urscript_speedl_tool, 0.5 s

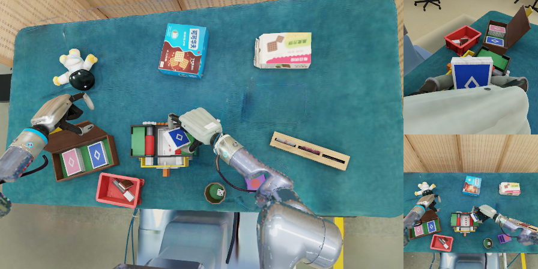R -210 741 69, -77 50 -38, -50 -11 86, 56, tips -8 92 124, -19 144 141, -25 92 89, -46 87 89, -60 89 72. L -443 668 125, 77 64 -2, -11 15 98, 43, tips 28 92 118, 48 136 134, 43 85 81, 56 87 66, 71 88 55. Camera 906, -19 98 10, 98 19 0

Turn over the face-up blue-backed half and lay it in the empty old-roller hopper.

speedl(in_tool([-0.004, -0.003, 0.009, 0.32, -0.50, -0.41]), a=5) # right
rq_move(155) # right
set_thumb([0.000, 0.000, 0.000]) # right
set_index([0.000, 0.000, 0.000]) # right
set_middle([0.000, 0.000, 0.000]) # right
set_ring([0.000, 0.000, 0.000]) # right
set_little([0.000, 0.000, 0.000]) # right
speedl(in_tool([0.000, 0.000, 0.000, 0.00, 0.00, 0.00]), a=5) # left
rq_move(155) # left
set_thumb([0.000, 0.000, 0.000]) # left
set_index([0.000, 0.000, 0.000]) # left
set_middle([0.000, 0.000, 0.000]) # left
set_ring([0.000, 0.000, 0.000]) # left
set_little([0.000, 0.000, 0.000]) # left
